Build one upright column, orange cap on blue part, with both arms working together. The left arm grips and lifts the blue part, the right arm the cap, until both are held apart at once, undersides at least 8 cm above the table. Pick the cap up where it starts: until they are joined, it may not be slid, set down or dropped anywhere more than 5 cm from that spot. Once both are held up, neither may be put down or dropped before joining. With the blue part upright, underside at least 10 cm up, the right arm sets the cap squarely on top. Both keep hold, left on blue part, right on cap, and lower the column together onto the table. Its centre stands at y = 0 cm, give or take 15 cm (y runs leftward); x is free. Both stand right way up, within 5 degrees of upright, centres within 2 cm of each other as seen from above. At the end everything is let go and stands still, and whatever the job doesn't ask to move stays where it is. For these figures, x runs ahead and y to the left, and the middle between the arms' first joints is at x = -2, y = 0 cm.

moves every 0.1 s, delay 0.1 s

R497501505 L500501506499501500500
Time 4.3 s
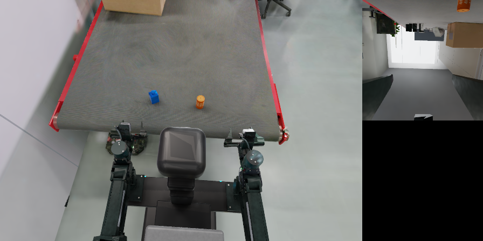C561 R567703355499506600400503499088 L442709366505509599400501505087

R495502510499499500500 L500501511498502500500
R492501519499498500500 L501500520498504501500
R489500524500498499500 L503497526499507501500
R486498529501496499500 L503495532501509501500
R486497531502496500500 L503494535502511502500
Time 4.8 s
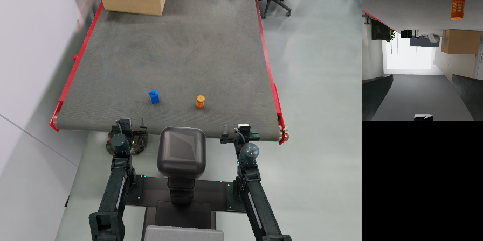C561 R563708364495513599400504494088 L441713375510519598401503510087

R483497533502494500500 L503496537502512502500
R481497534502493500500 L503498537502514503500
R484497528501494500500 L503499531502512502500
R484501528500493500500 L503502529502513502500
R483507530498492499500 L503506532501515503500
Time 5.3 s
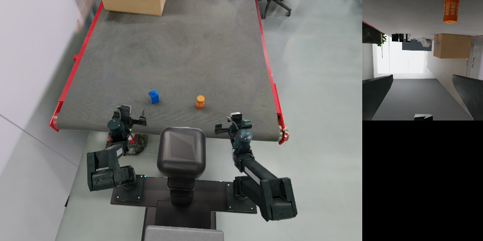C561 R557710377487517598401504486088 L442715389525521595403502525087

R482509530498492499500 L503508532500515503500
R483510529498491499500 L504510531500516502500
R482512530497490499500 L504513531499518502500
R484511525497492499500 L503513525499516502500
R485514525496492499500 L504515523499516502500
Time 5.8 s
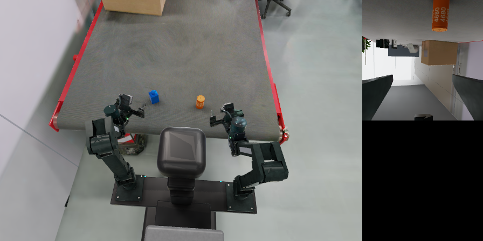C561 R549717392473524593404504472088 L443720406547522585413500549087

R484517526496490499500 L504519525499518501500
R486516521496491499500 L504517520498515501500
R486519520495491498500 L504519519498516500500
R485522523494490498500 L504522522498518500500
R489520518495492499500 L504520516498515500500
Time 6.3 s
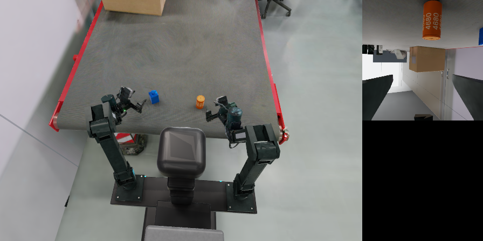C561 R542725404461530587409504458088 L443727419566524571426500568087

R489522516495492499500 L505522513498516500500
R488524518495491499500 L505523515499517500500
R490523515495492499500 L504522512498515499500
R492522510495493499500 L505521506498513498500
R493520509496494499500 L505519504499512498500
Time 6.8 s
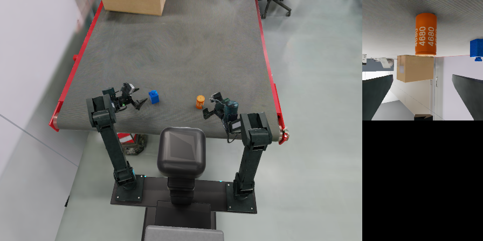C561 R538734412452536580415501448088 L444735427579525556442500582087

R494520507496494499500 L505519503498511498500
R495517506496495499500 L504516502498509498500
R496514504497496499500 L504513500499507498500
R498512503498497500500 L504512498499506498500
R499512501498498500500 L504511498499505498500
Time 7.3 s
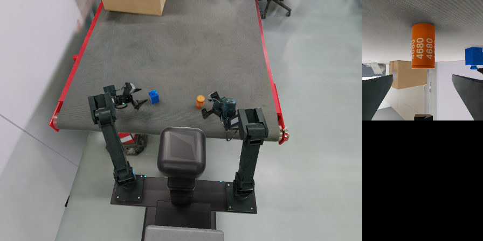C561 R535740414447540575418500442088 L445741430585525547452501587087

R499511502498498500500 L504510498499505498500
R498511502498498500500 L504510497499505498500
R498512501498497500500 L505510497498505497500
R499510500498498500500 L504509497498504497500
R500506500 L504506496498503497500
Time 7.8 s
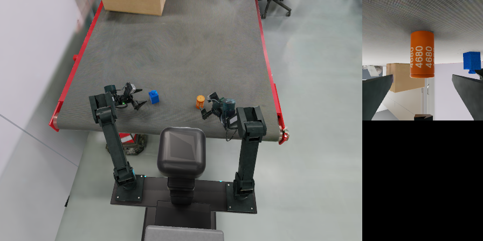C561 R535743415445541573420500440088 L445744430587525543456501590087

R500504500 L504504496499502498500
R500504499 L503503496
R500504499 L503503497
R500504499 L503503497
R500503500 L503503497
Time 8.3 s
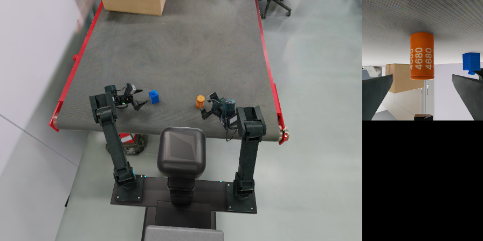C561 R535744415445541572420499440088 L446744430588524542457502590087

R500502500 L502502498
hold
hold
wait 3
R496505505 L506504503
R492509511 L512508506
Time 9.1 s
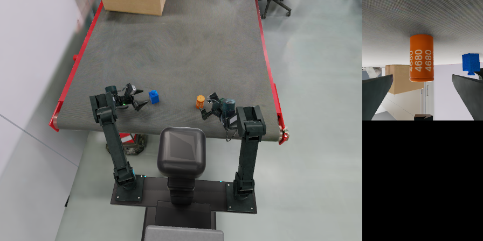C561 R535745416445542572420499440088 L447745429588524541457502590087

R489511515 L517510510
R489509515 L516509511
R491507514 L512508511
R493506511 L509507509
R495504509 L507506507
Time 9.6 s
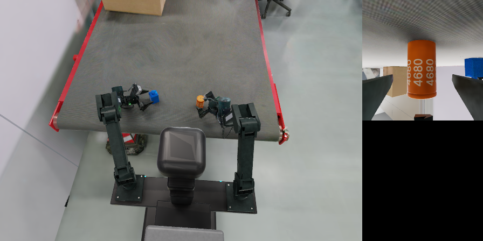C561 R530749422444542572421499439088 L454749432589523540459503591087

R495504508 L505505506
R495503507 L505503507
R495504506 L505503507
R496504506 L505503507
R496503506 L504503507
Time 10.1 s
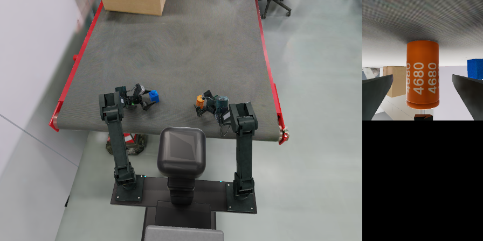C561 R528751425444541572421500439088 L458750433589523540459503591087

R498502504 L501502506
R499502502 L499500505
L498499504
L498500504
L498500504
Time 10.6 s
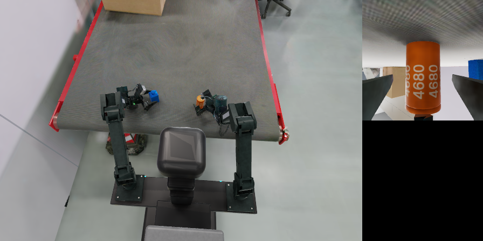C561 R527751426444542572421499439088 L459751434589523540459504591087

L498500504
L499500503
hold
hold
hold
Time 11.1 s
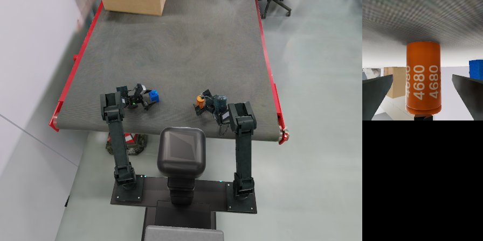C561 R527751426445542572420499440088 L458751435588524541457503590087

hold
R500500499500500500460 L500500500500500500460
R500500500500500500460 L500500500500500500460
R500500500500500500460 L500500500500500500460
R500500500500500500460 L500500500500500500460
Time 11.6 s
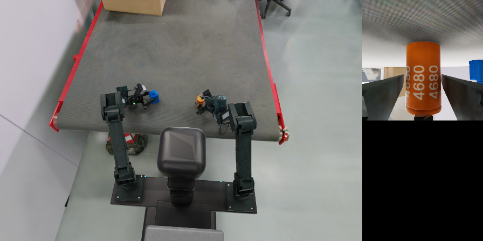C561 R527752426445542572420499440046 L458751435588524541457502590044

R500499500500500500460 L500500500500500500460
R500500500500500500460 L500500500500500500460
R500500500500500500460 L500500500500500500460
R500490500 L500495500
R500480500 L500491500
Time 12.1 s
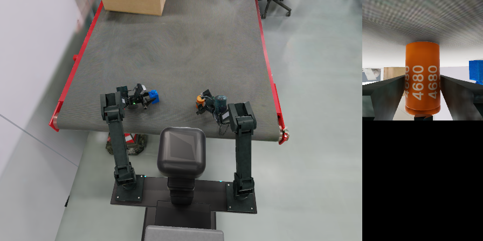C561 R527751426445542572420499440047 L458751435588524541457503590044

R499467500 L501485499
R498458500501499500490 L502480499
R498457500 L503479498
R496458500501497500490 L505481498
R495457499501495500490 L506481497
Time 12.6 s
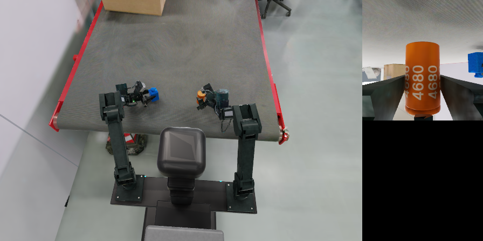C561 R527737426445543572420499440047 L459745435588524541457502590044

R494457498501494500490 L507481497500501499490
R493457498501493500490 L508480497500502499490
R492457498501493500490 L510481497
R492458498501492500490 L511480496499502499490
R490458497501491500490 L515480495500502500490
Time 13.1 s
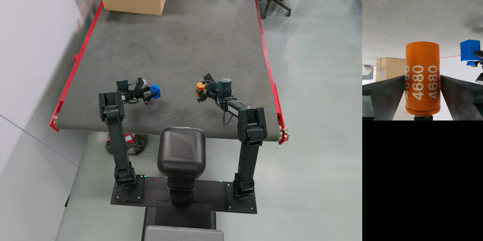C561 R524717427439543566426498433047 L463736434589524540459503591044

R487458496501490501490 L517480494500502500490
R486459495501489501490 L519480494500503500490
R482461495501487500490 L525480494
R479464494501486500490 L530481492500503500490
R478469493501485500490 L533481492500503499490
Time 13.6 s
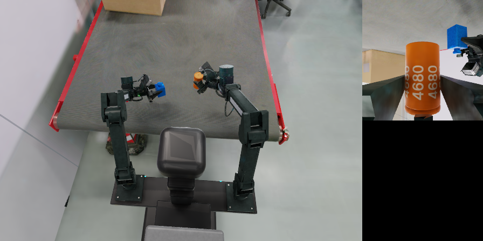C561 R518699427429542557437499422047 L473728431590525536462503593044

R478482493500486500490 L534483492
R479490493500487500490 L534486492501502500490
R479492493500488500490 L536487492
R481494494500490501490 L535489492501502500490
R484497495501492501490 L530491493
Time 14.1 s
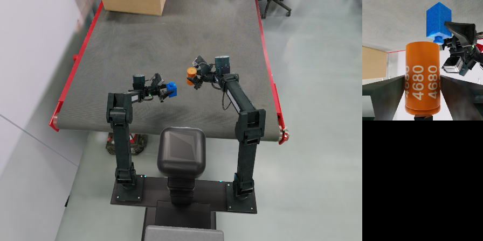C561 R509694425421543544451498413047 L490723427592525532466503594044

R487499496501493501490 L524493495
R489498497501494501490 L519494496
R491497497501495501490 L515494498
R493497497501496501490 L513494498
R494498497 L510494498
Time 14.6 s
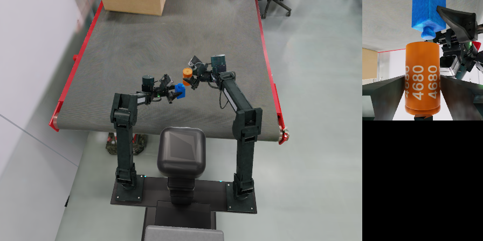C561 R505695425418543539456498410047 L500723424592525532467503594044

R495497498 L508495498
R495497498 L507495499
R495497499 L507495499
R496497499 L508495498
R496497499 L507496498
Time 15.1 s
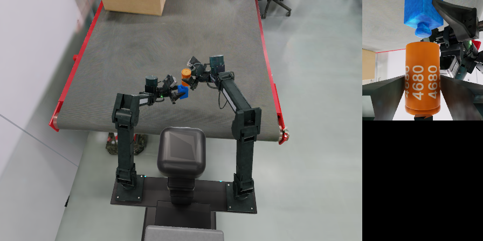C561 R503696424418543538457497410047 L504722423591525532467503594044

R497496500 L504495499
R498497500 L501495500
R499497500 L499495500
R498497500 L499495500
R499498500 L499495500
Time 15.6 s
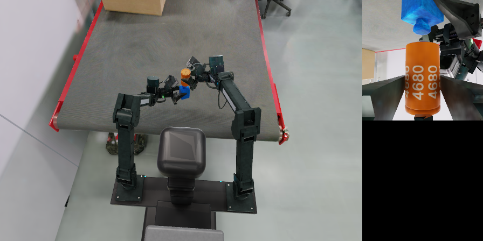C561 R503695424418542538457498410047 L505722423591525532466503594044

R499498499 L499496501
R499498499
hold
hold
hold
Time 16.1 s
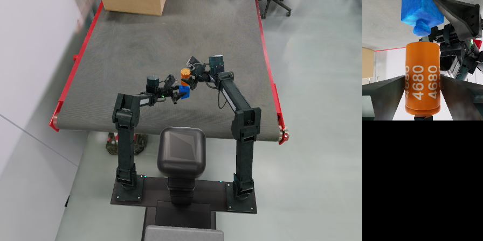C561 R502695424417542537458498409047 L505721423591524532466502594044

R499504500
R498508500
R498510500
R498511500
R499509501
R499509501
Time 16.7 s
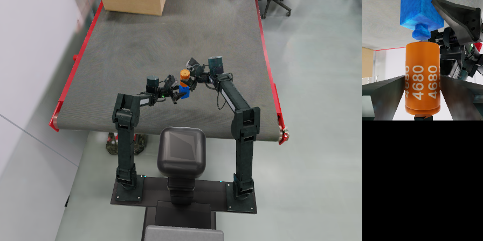C561 R502697424417541537458499409047 L505721423591524532466502594044

R500510500
R500511500
R500508500
R501505501
R501504500
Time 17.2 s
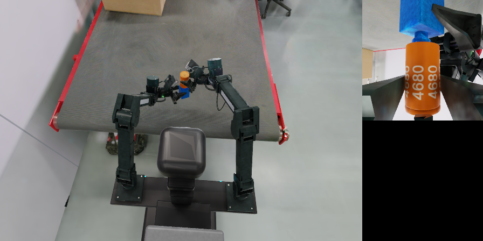C561 R501699424417541537459499409047 L505721423591524532466502594044

R501504500
R501504500
R501503500
R501503500
R501503500
R501503500
R501502500
R501502500
